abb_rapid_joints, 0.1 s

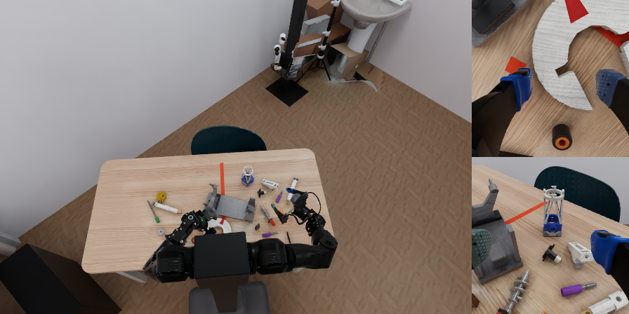R joints 13 67 -48 59 37 34 59, 291 -260 176, 75 64 -18, 65 -76 1, 95. L joints -13 -26 38 88 -23 -24 57, 228 69 45, 16 -29 -95, -84 -54 2, 62. Camera -162 -38 1334, 50 -3 -86, -8 -100 -1
T_ROB_R: MoveAbsJ [13.5,66.7,-47.7,59.0,37.0,33.9,59.0], vmax, fine, tool0;
T_ROB_R: g_MoveTo 95.4;
T_ROB_L: MoveAbsJ [-13.4,-25.9,38.4,88.1,-23.2,-23.7,57.2], vmax, fine, tool0;
T_ROB_L: g_MoveTo 62.0;

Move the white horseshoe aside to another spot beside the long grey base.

T_ROB_L: MoveAbsJ [-14.6,-26.2,37.7,88.1,-23.7,-24.3,57.3], vmax, fine, tool0;
T_ROB_L: g_MoveTo 63.0;
